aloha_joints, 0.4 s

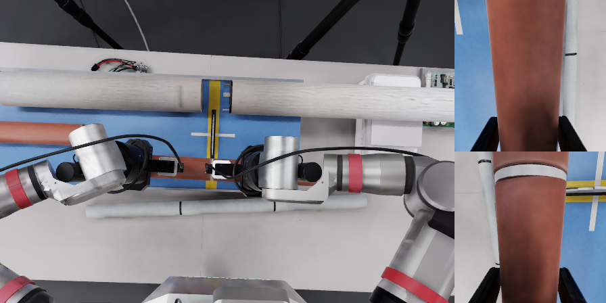R joints -88 -53 87 -118 104 -63 89, 247 -57 214, -9 15 -98, 100 -1 -9, 57. L joints -60 76 -64 -123 -104 -66 -60, 250 208 211, -9 -16 -98, -100 1 9, 57. Camera 309 23 1095, -1 -2 -100, 5 -100 2
[-1.041, 1.331, -1.117, -2.146, -1.815, -1.147, -1.054, 0.66, -1.533, -0.924, 1.518, -2.057, 1.807, -1.092, 1.552, 0.66]

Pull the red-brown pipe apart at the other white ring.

[-1.074, 1.312, -1.103, -2.088, -1.774, -1.169, -1.018, 0.19, -1.553, -0.924, 1.499, -1.991, 1.749, -1.098, 1.470, 0.19]
